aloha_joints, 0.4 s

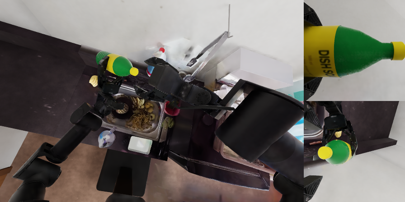R joints 67 -140 -95 -112 -78 46 12, 493 81 525, 40 69 -60, 90 -18 40, 87. L joints -9 30 -22 -105 -25 1 31, 584 207 431, 87 -7 48, 31 -69 -65, 84. Camera 295 59 900, 28 -11 -95, 22 -96 17
[-0.153, 0.530, -0.380, -1.832, -0.442, 0.012, 0.544, 0.81, 1.173, -2.449, -1.665, -1.962, -1.354, 0.809, 0.202, 0.84]

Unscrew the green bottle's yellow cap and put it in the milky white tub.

[-0.153, 0.530, -0.380, -1.832, -0.442, 0.012, 0.544, 0.41, 1.202, -2.509, -1.648, -1.917, -1.332, 0.791, 0.176, 0.45]
